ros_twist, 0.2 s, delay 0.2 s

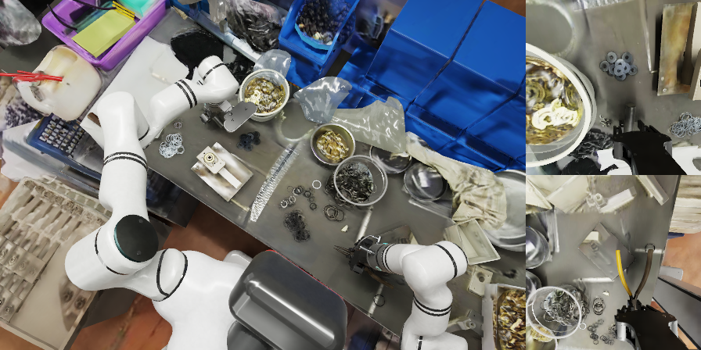R 246 -134 95, -2 16 -99, -99 -17 0, 14. L 386 422 27, 6 25 -97, -98 22 0, 41. Camera 102 46 933, 22 15 -96, 55 -83 0

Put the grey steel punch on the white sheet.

right_twist: {linear: {x: -0.051, y: 0.050, z: -0.109}, angular: {x: 0.02, y: 0.00, z: -0.17}}
right_gripper: {position: 0.000}
left_twist: {linear: {x: 0.002, y: 0.006, z: -0.011}, angular: {x: 0.00, y: 0.00, z: 0.00}}
left_gripper: {position: 0.042}
